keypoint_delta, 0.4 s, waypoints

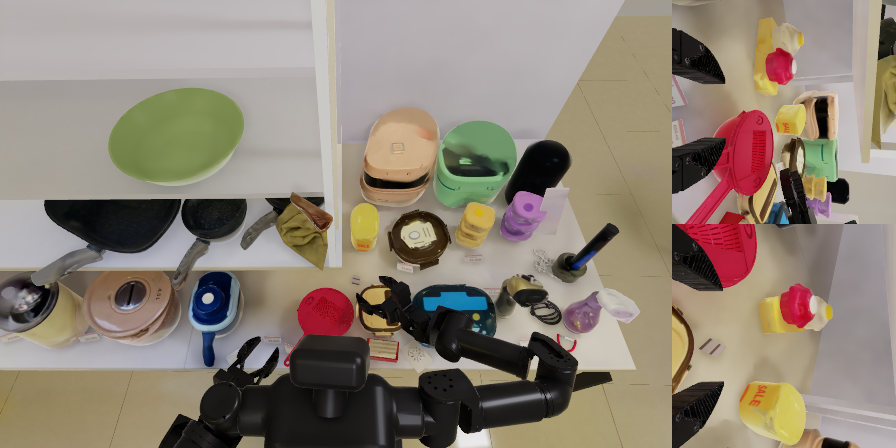R 84 1206 543, -58 40 71, 78 3 62, 92. L -230 1182 341, 48 25 84, 87 0 -49, 59. Camera 1321, -2 83 55, 100 2 0

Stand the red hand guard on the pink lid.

R413513572481480473472475504 L500500500504500498496500502
